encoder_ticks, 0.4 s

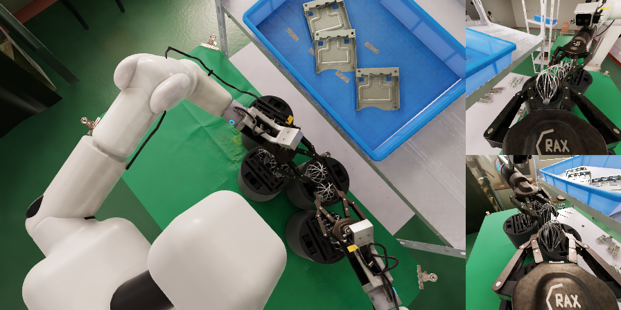R joints 90 -30 -64 58 -29 -69 -4, 476 -122 267, 35 86 -37, 92 -38 -1, 53. L joints -134 79 -168 -72 -87 82 57, 494 -70 278, 26 -92 -30, -96 -28 3, 53. Camera 240 -7 1109, 14 15 -98, 75 -66 0
3077,1704,1318,2712,1721,1259,1999,53,521,2950,141,1234,1055,2978,2699,53

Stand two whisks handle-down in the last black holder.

3074,1702,1317,2709,1722,1259,1994,66,520,2953,143,1232,1054,2973,2700,66
